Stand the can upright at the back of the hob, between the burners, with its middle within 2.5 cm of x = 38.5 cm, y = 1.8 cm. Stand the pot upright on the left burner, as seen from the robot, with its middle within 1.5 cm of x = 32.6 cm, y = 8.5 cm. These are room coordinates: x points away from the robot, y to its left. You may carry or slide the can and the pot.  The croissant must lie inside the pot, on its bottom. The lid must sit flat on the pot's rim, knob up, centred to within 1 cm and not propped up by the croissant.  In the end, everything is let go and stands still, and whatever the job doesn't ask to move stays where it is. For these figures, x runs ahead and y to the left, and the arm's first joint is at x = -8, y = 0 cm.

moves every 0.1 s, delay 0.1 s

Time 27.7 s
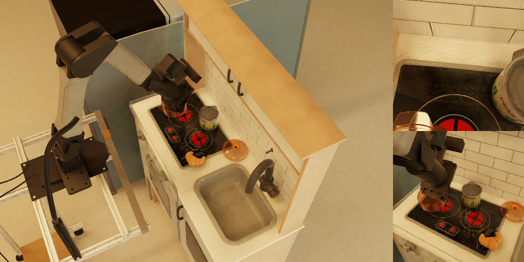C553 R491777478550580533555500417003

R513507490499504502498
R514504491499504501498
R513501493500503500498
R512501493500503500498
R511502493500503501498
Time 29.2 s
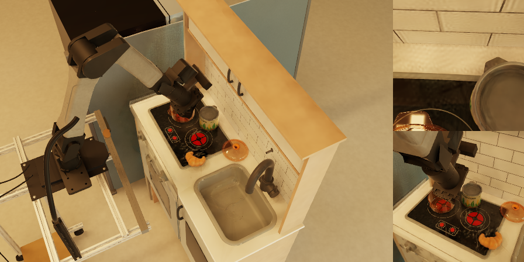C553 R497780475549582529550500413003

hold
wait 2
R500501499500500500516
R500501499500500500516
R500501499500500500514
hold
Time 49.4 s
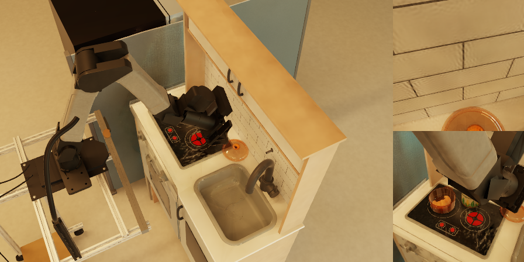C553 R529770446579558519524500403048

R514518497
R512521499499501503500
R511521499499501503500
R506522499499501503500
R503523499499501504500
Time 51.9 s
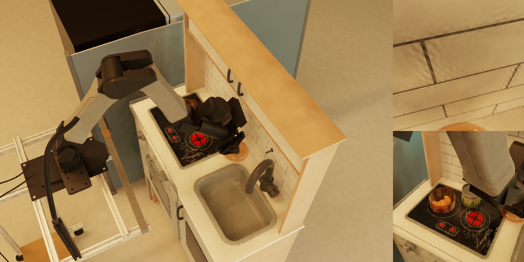C553 R535781446577562517522500402048

hold
hold
R500499500500500500460
R500499500500500500460
R500499500500500500476
R500499500500499500489
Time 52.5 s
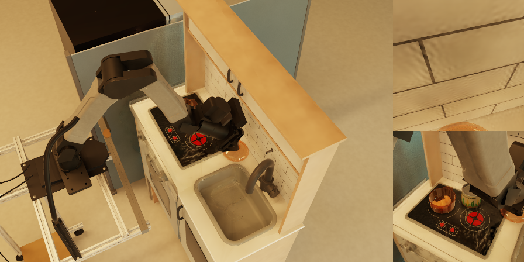C553 R535781445577562517522499402020

R500499500500499500489
R500499500500500500489
R495492498
R490484495501500499490
R483475494501500498490
R477466494501500497490
R472464502501498496490
R466467510501496496490
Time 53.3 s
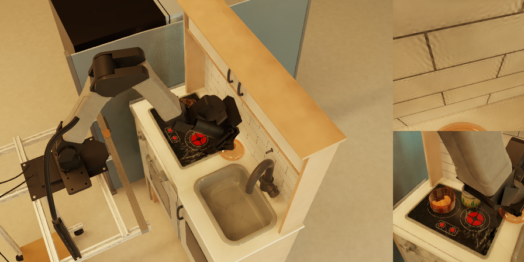C553 R530774444578561517521499402020

R466476513501495498490
R464480518501493498490
R462479522501492497490
R458477523501491497490
R470481518501493497490
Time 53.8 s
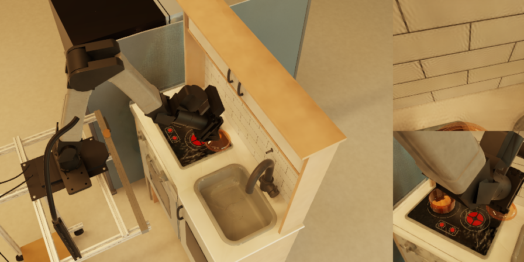C553 R517767449578559522528499404020

R471484519501492497490
R466488522501491498490
R458489528501489498490
R469489522501491498490
R473494524501491499490
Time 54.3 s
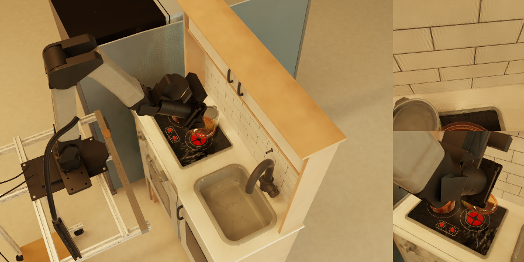C553 R506762457576556532539499408020

R473500528500490500490
R466505535499487501490
R473503526500490501490
R475503525500490501490
R475504526500490501490
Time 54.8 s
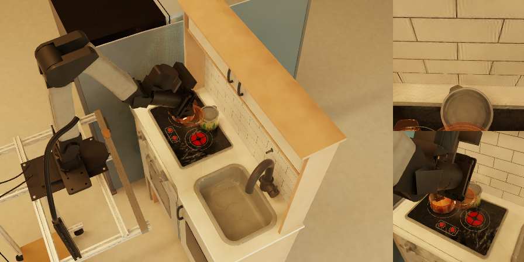C553 R499763468571557541550499413020

R473505530499488501490
R475507526499490502490
R482507515499493502490
R489511511499495503490
R493514510498496503490
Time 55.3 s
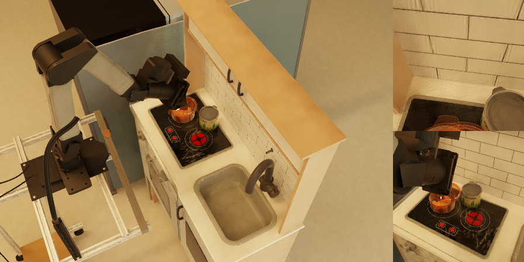C553 R493764477566558548559499419020

R494514513498496503490
R496509515499496501490
R498505514500497501490
R499505512500497501490
R498505512500497501490
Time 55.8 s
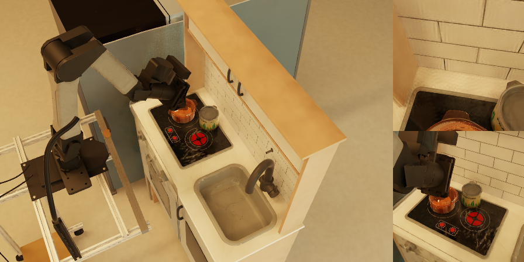C553 R492768480563561548561499421020

R497506512499497501490
R496506511499497501490
R497503508
R496502505
R496501504
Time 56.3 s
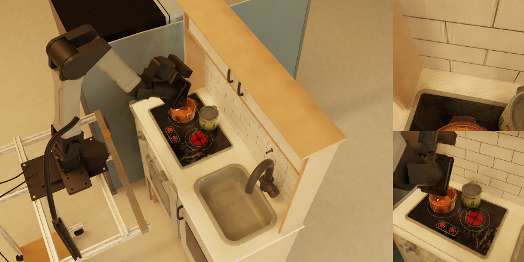C553 R493770482562562549562499422020

R496501504
R496502504
R496501504
R497501502
hold
hold
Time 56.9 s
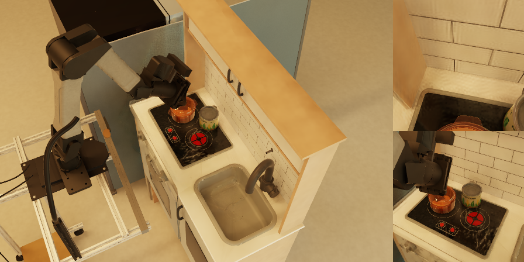C553 R492770483561562549563499422020

hold
R500500500500500500519
R500500500500500500519
R500500500500500500515
hold
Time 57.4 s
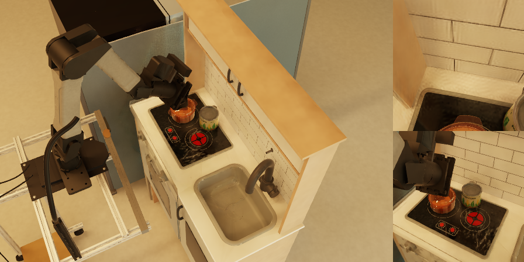C553 R492770483561562549563499422039

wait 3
R495493496501500499500
R490486492502500498500
R484477486503500497500
R479470482503500497500
R475472478499501501536
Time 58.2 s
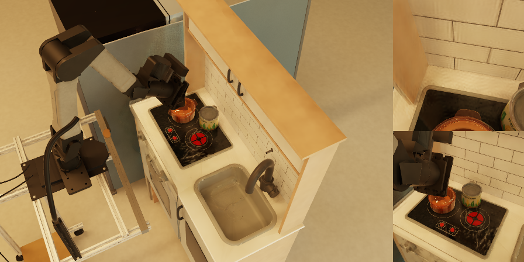C553 R488765480562561550563499422038

R474478477496502505536
R477484478496502506522
R484488485498502504500
R488489488498502503500
R490490489498503504500
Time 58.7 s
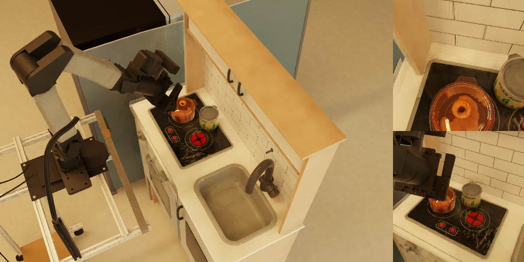C553 R479761473555571544563499422074

R493487491499503503500
R498483495500503500500
R501482497501503499500
R501484497501503499500
R499486496501503500500
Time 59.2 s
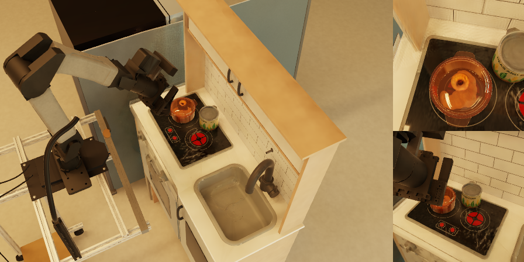C553 R474760469550577539563499422074

R499486496501503500500
R501486498501503499500
R504486500502503498500
R505488501503503497500
R504489501503502497500
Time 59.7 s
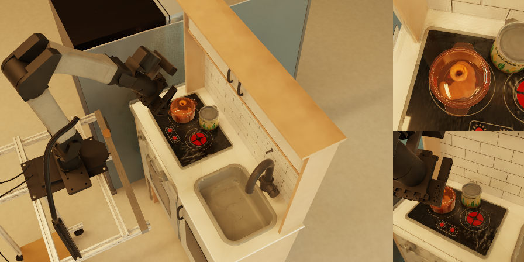C553 R473759468548579537562499421074

R504490500503502497500
R504490500503502497500
R503492500502502497500
R502496499
R502499499
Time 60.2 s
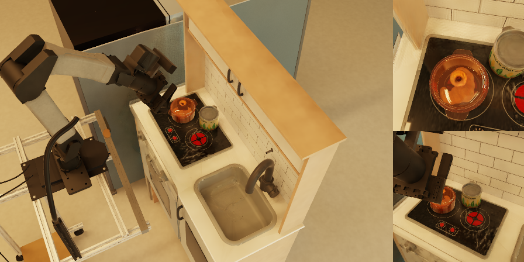C553 R474756468551577538561499421074

hold
hold
hold
hold
hold
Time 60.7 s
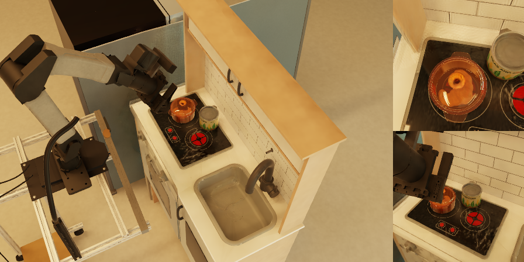C553 R474756468551577538560499420074

hold
hold
hold
hold
hold
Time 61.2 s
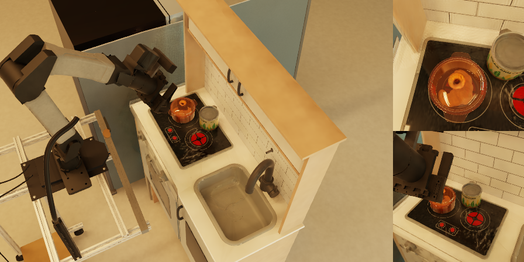C553 R474756468551577538560499420074

hold
hold
hold
hold
hold
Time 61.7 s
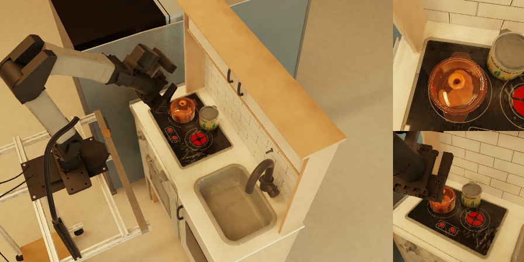C553 R474756468551577538560499420074

done
